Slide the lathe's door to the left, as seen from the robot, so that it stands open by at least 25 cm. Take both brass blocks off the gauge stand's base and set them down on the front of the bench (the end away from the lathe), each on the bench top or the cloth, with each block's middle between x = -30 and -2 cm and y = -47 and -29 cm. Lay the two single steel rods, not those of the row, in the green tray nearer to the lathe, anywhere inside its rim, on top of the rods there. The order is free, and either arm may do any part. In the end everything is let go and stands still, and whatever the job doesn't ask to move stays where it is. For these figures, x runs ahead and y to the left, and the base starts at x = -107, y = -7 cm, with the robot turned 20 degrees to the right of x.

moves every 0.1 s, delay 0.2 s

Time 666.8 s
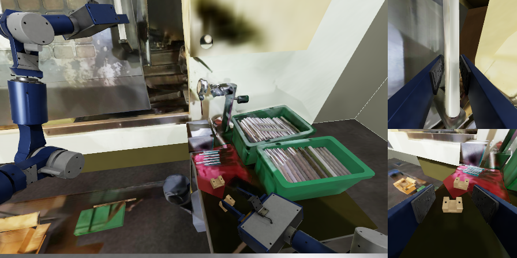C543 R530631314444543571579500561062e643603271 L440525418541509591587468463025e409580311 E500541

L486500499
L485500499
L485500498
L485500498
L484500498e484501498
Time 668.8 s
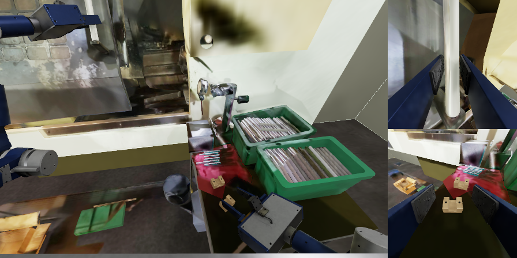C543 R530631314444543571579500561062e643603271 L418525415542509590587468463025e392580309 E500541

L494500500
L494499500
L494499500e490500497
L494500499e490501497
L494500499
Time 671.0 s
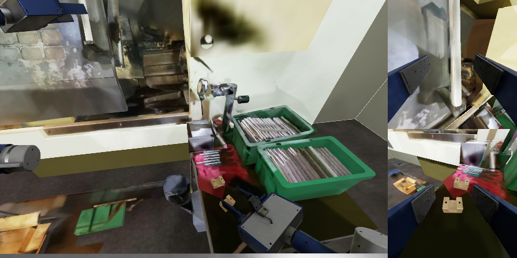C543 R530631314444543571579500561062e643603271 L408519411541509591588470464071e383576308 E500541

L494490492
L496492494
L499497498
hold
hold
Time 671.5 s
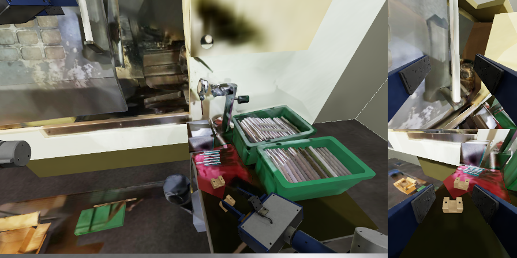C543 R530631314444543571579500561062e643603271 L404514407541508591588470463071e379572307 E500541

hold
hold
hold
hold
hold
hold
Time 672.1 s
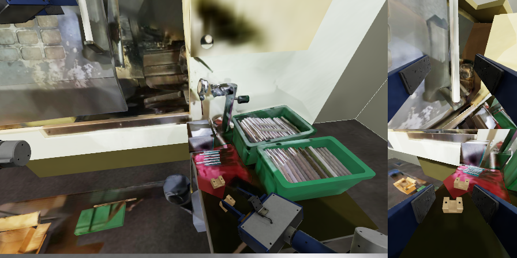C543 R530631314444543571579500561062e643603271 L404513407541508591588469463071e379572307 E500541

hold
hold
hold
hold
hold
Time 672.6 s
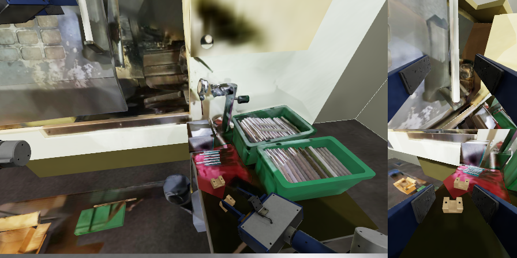C543 R530631314444543571579500561062e643603271 L404513407541508591588469463071e379572307 E500541

done
